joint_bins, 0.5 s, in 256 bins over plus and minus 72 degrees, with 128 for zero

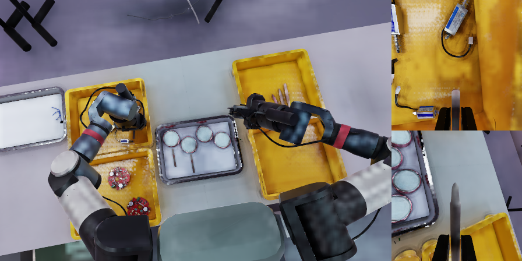R joints -32 -80 36 -127 -45 36 -104, 372 -188 203, 51 42 -75, 86 -27 44, 9. L joints -66 49 -54 -67 67 74 68, 418 242 64, -2 -1 -100, -18 -98 1, 7. Camera 69 33 1168, 25 -4 -97, -17 -99 -1

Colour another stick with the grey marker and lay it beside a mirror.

128 128 128 128 128 128 128 0 134 135 143 109 143 128 97 0
